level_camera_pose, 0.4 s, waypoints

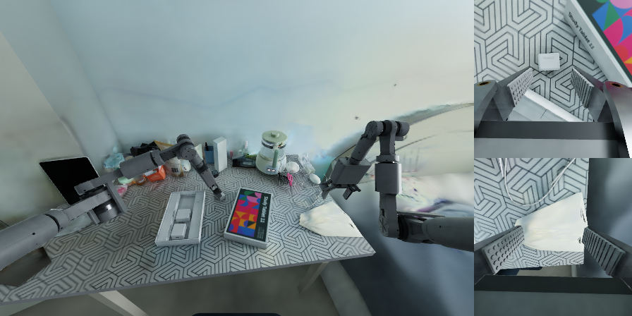R 411 533 456, 0 100 3, 100 0 0, 81. L -102 584 535, 25 95 17, 59 -1 -81, 58. Base. Camera 650, 0 58 81, 100 0 0
R603633364500600503600500500081 L475646384525595517559499419058 B500500500

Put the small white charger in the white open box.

R603633364500600504600500500081 L477646388525595520563500422058
